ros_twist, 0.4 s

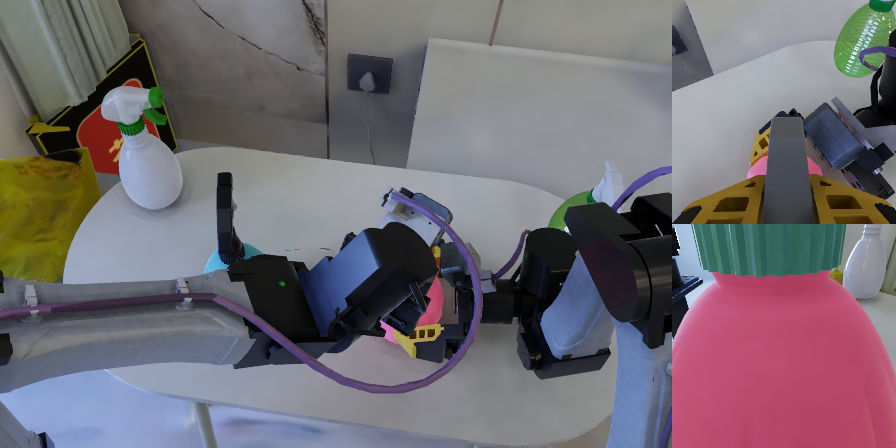R 268 -83 60, 2 100 -8, 100 -2 0, 89. L 258 -82 177, 69 -45 -57, -54 -84 0, 16. Camera -107 -22 819, 53 3 -85, 6 -100 0

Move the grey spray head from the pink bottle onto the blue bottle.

right_twist: {linear: {x: -0.001, y: -0.001, z: 0.004}, angular: {x: 0.01, y: 0.00, z: 0.03}}
right_gripper: {position: 0.093}
left_twist: {linear: {x: -0.010, y: 0.014, z: 0.086}, angular: {x: 0.00, y: 0.00, z: -0.02}}
left_gripper: {position: 0.000}
